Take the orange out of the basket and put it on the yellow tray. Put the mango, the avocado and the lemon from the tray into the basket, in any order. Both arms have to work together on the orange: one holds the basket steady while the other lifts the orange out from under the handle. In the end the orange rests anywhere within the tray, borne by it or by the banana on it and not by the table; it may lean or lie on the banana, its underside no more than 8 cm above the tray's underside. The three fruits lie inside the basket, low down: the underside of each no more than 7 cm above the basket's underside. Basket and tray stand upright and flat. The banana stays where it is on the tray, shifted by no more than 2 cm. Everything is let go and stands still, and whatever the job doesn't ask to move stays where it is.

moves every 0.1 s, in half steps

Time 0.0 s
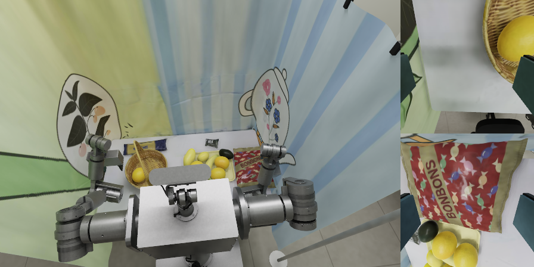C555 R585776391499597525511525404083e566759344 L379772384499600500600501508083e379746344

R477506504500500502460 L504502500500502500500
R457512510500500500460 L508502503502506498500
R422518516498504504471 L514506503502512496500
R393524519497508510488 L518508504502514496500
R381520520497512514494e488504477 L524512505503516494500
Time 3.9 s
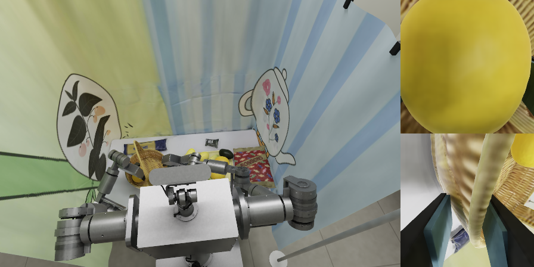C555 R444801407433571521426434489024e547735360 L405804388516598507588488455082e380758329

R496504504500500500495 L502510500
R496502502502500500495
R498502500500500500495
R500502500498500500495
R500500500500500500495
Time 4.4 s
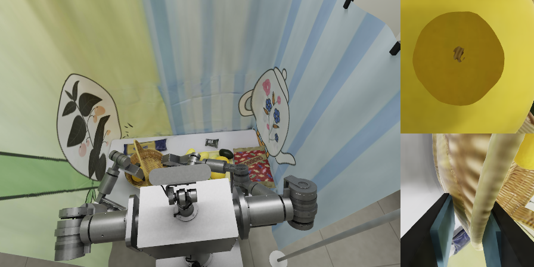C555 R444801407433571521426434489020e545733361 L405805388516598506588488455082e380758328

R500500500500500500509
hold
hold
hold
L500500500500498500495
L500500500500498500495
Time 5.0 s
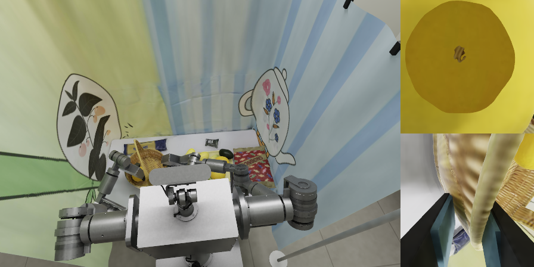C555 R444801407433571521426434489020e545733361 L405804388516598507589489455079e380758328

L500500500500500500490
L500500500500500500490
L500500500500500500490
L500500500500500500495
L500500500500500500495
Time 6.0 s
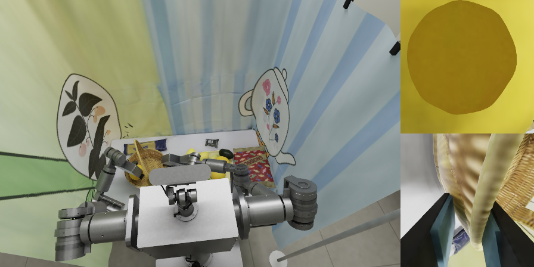C555 R444801407433571521426434489020e545733361 L403793387519598505587486452078e379755332

L483400486499510488500
L484388484499510486500
L486384478497510486500
L494386479497510488500
L502390480495508489500
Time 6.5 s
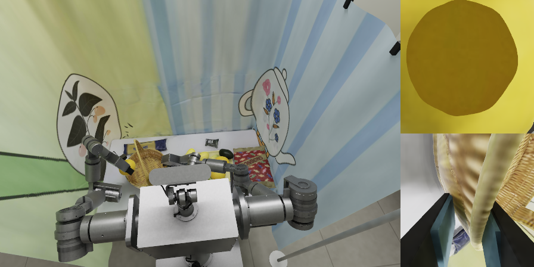C555 R444801407433571521426434489020e545733361 L399763380530595498579473445078e377745344

L505416486497504494500e489452543
L509442493498502496500e475462526
L501474494
L500494500
hold
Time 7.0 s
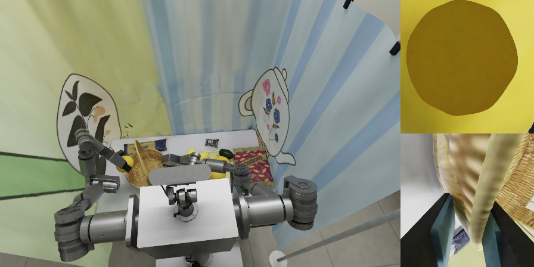C555 R444801407433571521426434489020e546733361 L401753378533594496578470444078e376738351

hold
R500500500500500500540 L508476497
R500498500500500500540 L517452492
R508490503502500500528 L541424492500498498500e500444540
R514484503500500500509 L563402493498496498500e503422551
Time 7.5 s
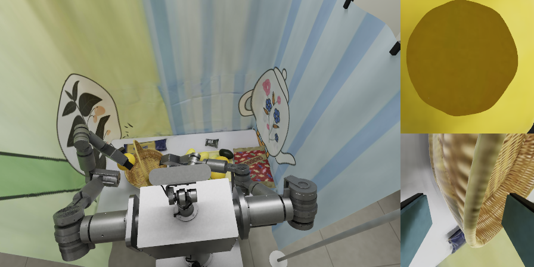C555 R444800407433571521426433489062e548733363 L408741376534594495579469447078e378731356

R529474509500498496500 L590430505
R541462514502496496500 L615462520
R570456521505486488500e571476556 L620504525504498498500e547490515
R594454524508478481500e578464561 L618538527508496499500e528514499
R611464534513474475500 L600568525510490497500
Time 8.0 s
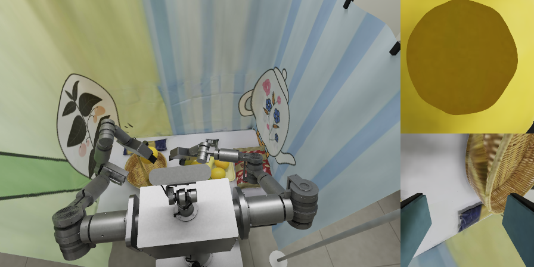C555 R462790411440578515421444475063e564728374 L438739383536593502580470449078e390726361

R617474532515470471500 L596580524513486493500
R621484535517468470500e558484522 L587594517513484491500
R619492535517466470500e549500509 L579602512515482490500e506580444
R615496532511464469500 L572610508517478490500e504586428
R619498535510462467500 L566614505519474490500
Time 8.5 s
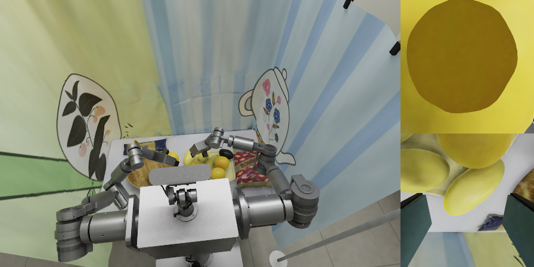C555 R495787419461592510423474441063e578722381 L461765389542587526587470461078e396747346

R620496541506462466500e515484510 L561618494519474490500
R618494543502462466500e498490504 L558622488519474490500
R606492539497466470500 L552614483515476492500e544574366
R606492541495470471500 L546606481513480493500e556556367
R579490534496478479500 L538584480509484495500
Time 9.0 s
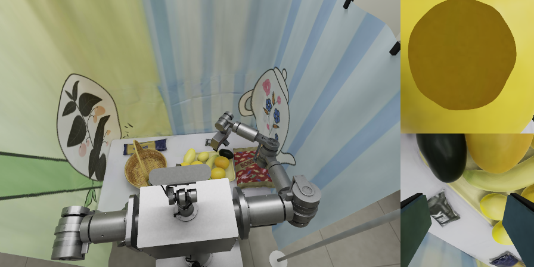C555 R526786430489599500443494418063e578715384 L476794387540577550591467476078e404766315

R554492526496488485500e476498499 L528566479504490498500
R525496513499494494500e479512494 L522546486504494498500
L515538488e532506449
L513528491500498500500e533504455
L511520489
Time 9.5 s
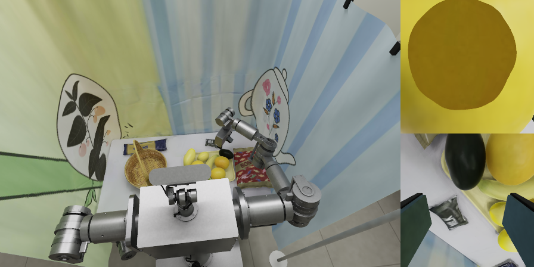C555 R531785433493600499446495416063e576715384 L481805384539575554592467479078e410768303

L505510494
hold
hold
hold
L500500500500500498514
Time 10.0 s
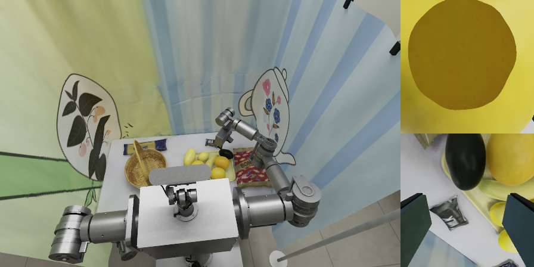C555 R531785433493600499446495416063e576715384 L481806384539575554592467479079e411768303

hold
L493490509
L490476519e509496511
L485464543500500500500e508492535
L484460559498502500500
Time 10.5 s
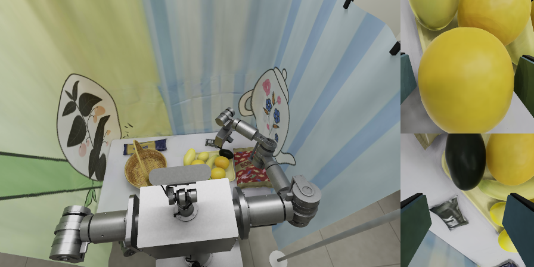C555 R531785433493600499446495416063e576715384 L479801390539576552592467479081e411766309

L479450588497508506500
L475446608497512510500
L476450592503512514500
L481464566504514519500e479454588
L492482533503508510500e481472550
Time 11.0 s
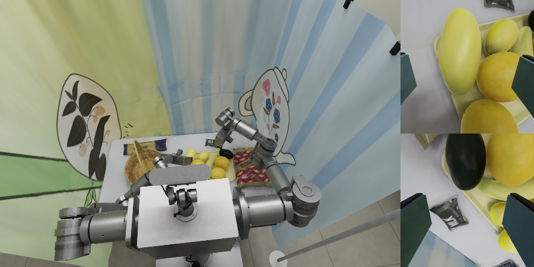C555 R531785433493600499446495416063e576715384 L474790411535580548592477470081e409757334

L497490512
hold
hold
hold
R500520500500502498500 L505514513500500496500
R500538502 L511530525499500494500
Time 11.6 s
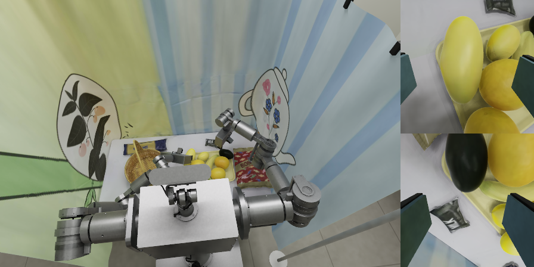C555 R531788433493600499445496416063e574716383 L474792413536580548592477469081e408756336

R498556500 L515542532
R496568500500502498500 L521550534498498498500
R496560498e458524481 L519546528e504482523
R498546498e462518482 L516536522e499482524
R494534495 L510526519
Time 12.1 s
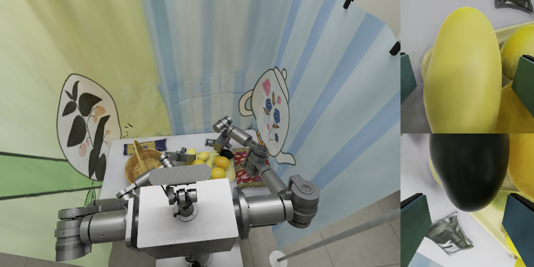C555 R530802433494600500444497417063e567721379 L479804421537580548592475470081e410752340

R496526498 L506520515
R498520500 L507514511
R498514498 L507512507
R500506500 L504506504
hold
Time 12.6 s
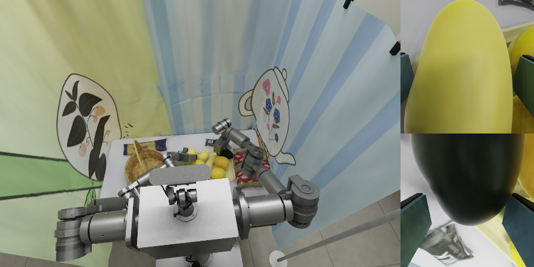C555 R530806433495600499444497417063e563722378 L480807423537580547592475470081e412751341

hold
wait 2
R500500500500500500495 L500500500500500500495
R500500500500500500495 L500500500500500500495
R498500500500500500490 L500500500500500500490
R500500500500500500490 L500500500500500500490
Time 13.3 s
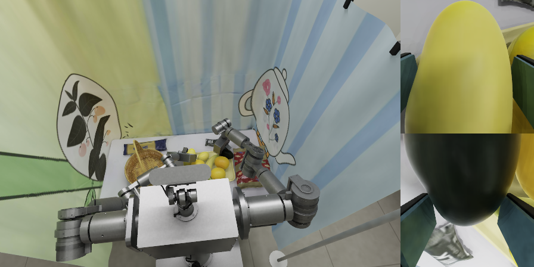C555 R530807433495600499444496417053e563722378 L480807423537580548592475470071e412750341

R500500500500500500490 L500500500500500500490
R500500500500500500490 L500500500500500500490
R500500500500500500490 L500500500500500500490
R500500500500500500495 L500500500500500500490
R500500498500500500495 L500500500500500500490
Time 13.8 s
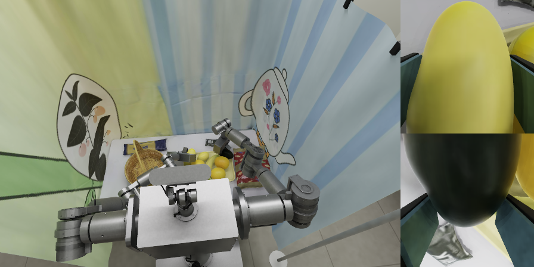C555 R530806433494600500445496417050e563722378 L480807423537580548592475470061e412751341

R500500500500500500495 L500500500500500500490
R500500500500500500505e490496499 L500500500500500500495
L500500500500500500495
R496486502 L494488495502500500495
R496474504 L489476491502500502505
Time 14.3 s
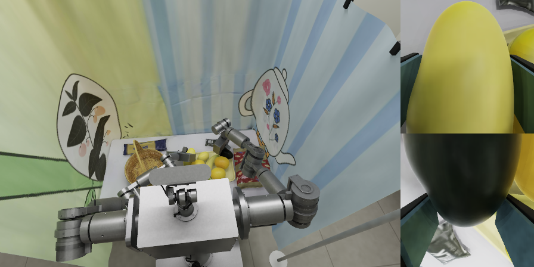C555 R529805433494600499445496417050e564722378 L479805422537580548592475470061e411751341

R481458504502500500500 L481460488503500506500
R472444503506502503500 L475444487507498509500
R442436496511504509500e529500507 L465420488512496515500
R418432491515506514500 L455400489516496522500
R401436486518510520500 L450392493516496524500
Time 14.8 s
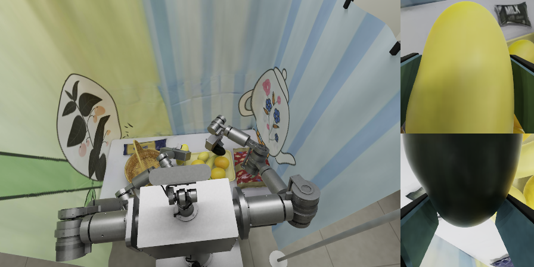C555 R514789431487599509441499419050e567722379 L469785419523579556596493472061e409751342

R392444478520512524500 L444388494516494524500
R388454472519512530500 L442388496512492519500
R386458472519514534500e481552466 L438392495508492517500
R385464468514514536500e470556459 L432394495503492512500
R381468463512514539500 L430398495499492510500
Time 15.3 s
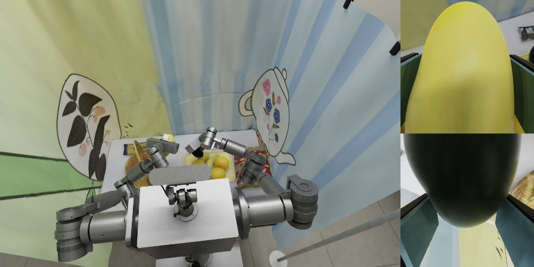C555 R483777424460587528431492428050e564731372 L450756417504578563597512479061e408742351

R385470464512512539500 L424402496497494506500
R385474462510512539500 L418406493494494501500
R385480462506510537500 L408414492490494497500
R383484462504508535500 L402422492486498495500
R385498464505504531500 L393442489485498490500e432450531
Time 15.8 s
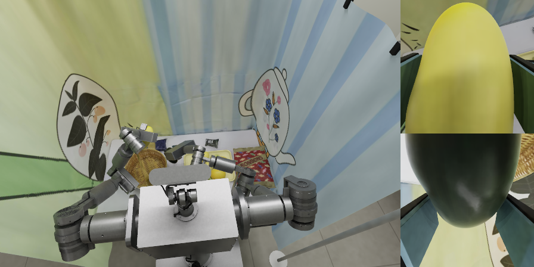C555 R450771413435566538432472433050e553740361 L426733414502584554598509481061e401730360

R383510462505500529500e458492479 L387456486484498484500e417458521
R407538466504496523500e474478501 L381488481484498480500
R434560477507492513500 L384518478484500476500
R463556486503496506500 L400560473486502478500
R486546495504496502500 L418586473490500481500
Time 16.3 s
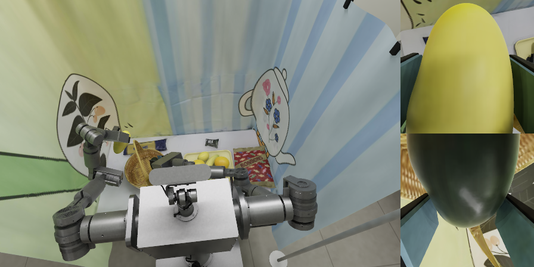C555 R430784405424554537439463430050e545736358 L397738408520589541597488480061e380732356

R494532495 L449608472493504489500
R498522498 L472620475498506496500e467588412
R498514500 L497626476502508502500
R500510502 L512628479503508508500
R500504502 L528628481503512510500
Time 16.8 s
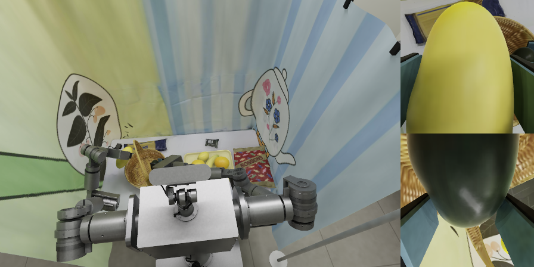C555 R430790405424554537440464429050e544736357 L394770403523588541595488473061e375753333

R498504500 L538624484505514513500
L538612486505512511500
R498496502 L537600488505510511500e533538437
R498494502 L529578491503508508500e531526453
R498494502 L523562492500506504500
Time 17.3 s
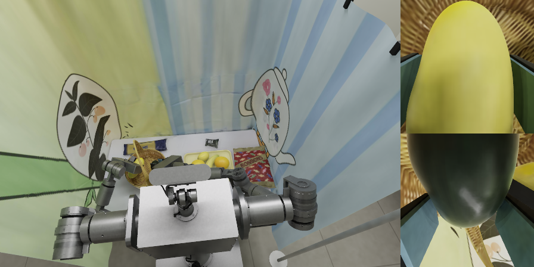C555 R430791405424554537440464429050e543735358 L403796401519588544593499463061e381764316

R498494500 L513546495502504504500
R498494500 L511536495
L506528497
L504522498
L502512500
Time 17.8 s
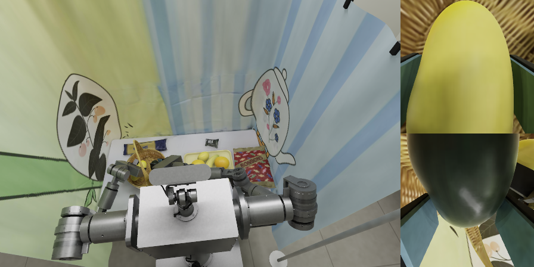C555 R430791405424553537440464429050e543735358 L404804401518588544593500462061e383765312

hold
hold
hold
R500500500500500500523 L500498500500502502519
R500500500500500500523 L500498500500502502519
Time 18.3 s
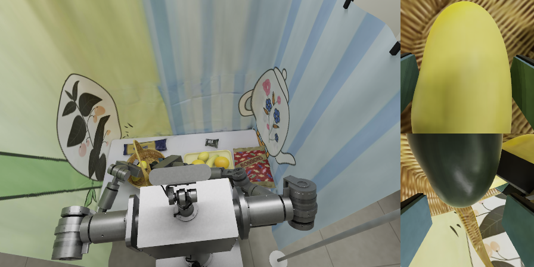C555 R430791405424553537440464429067e545735359 L405805400518588544592501461075e382765313

R514494501502502498511 L496486496500500500508
R528488501502502496500 L493472491
R556476506503504490500 L487450489496502500500
R580466508506506485500 L483432486492502499500
R598458508506508481500 L475402487486506499500
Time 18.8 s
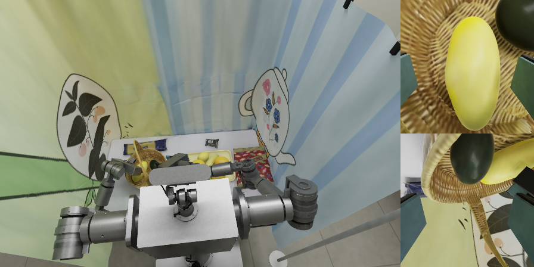C555 R444784405431559542434472430073e556733368 L402792396519591538591497459079e380762319

R612454508507510475500 L469382485480510498500
R617460500503510468500 L471368493482514496500
R619468494500512464500e539498514 L477364494485518492500
R620476489494512465500e534520498 L488362499491522489500e494414598
R619488478485514468500 L502362504499526488500e497410586
